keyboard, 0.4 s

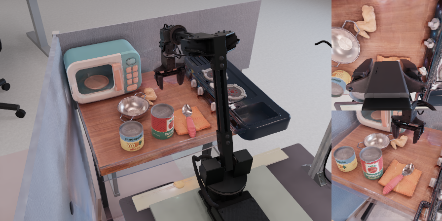R 14 545 810, 2 100 -1, 93 -2 37, 56. Camera 641, 0 63 78, 100 0 0

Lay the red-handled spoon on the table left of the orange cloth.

> d19 f5 s32 e5 x9
